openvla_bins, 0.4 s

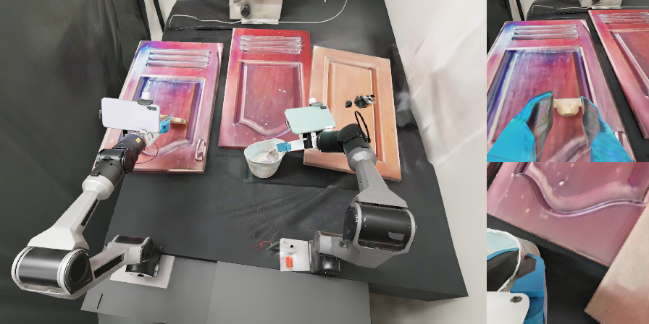R 131 -46 928, -41 -2 91, 90 -17 40, 7. L -262 -152 911, 13 -50 85, 99 11 -9, 24. Camera 883, -1 -48 -88

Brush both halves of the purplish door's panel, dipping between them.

128 128 128 128 128 128 9 128 120 132 127 129 128 0
